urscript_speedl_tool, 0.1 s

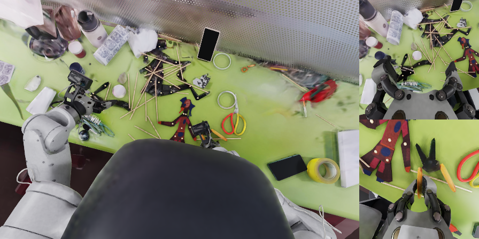R 112 930 76, -15 91 39, 93 1 36, 13. L -291 750 251, 37 61 70, 88 2 -48, 121. Camera 960, 0 98 19, 100 0 0

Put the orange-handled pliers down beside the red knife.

speedl(in_tool([0.014, 0.051, -0.204, 0.00, 0.00, 0.00]), a=5) # right
rq_move(255) # right
speedl(in_tool([0.000, 0.000, 0.000, 0.00, 0.00, 0.00]), a=5) # left
rq_move(0) # left
